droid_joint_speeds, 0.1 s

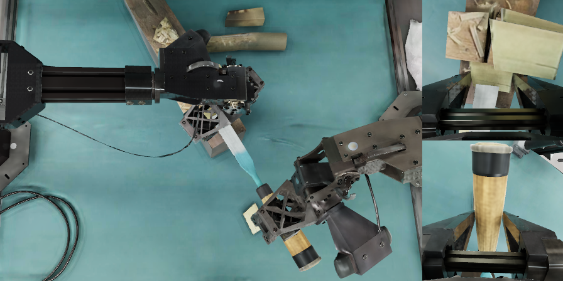R joints 15 -4 22 22 60 -113, -163 -127 174, -37 13 -92, -43 85 30, 32. L joints 2 32 -22 6 84 -128, 36 -21 121, 10 7 -99, 63 -78 1, 47. Camera -148 1 797, 19 -1 -98, -2 -100 1

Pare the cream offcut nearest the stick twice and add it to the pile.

[0.00, -0.02, 0.01, 0.00, 0.00, 0.00, 1.00, 0.01, 0.00, 0.00, 0.00, 0.00, 0.01, 0.95]
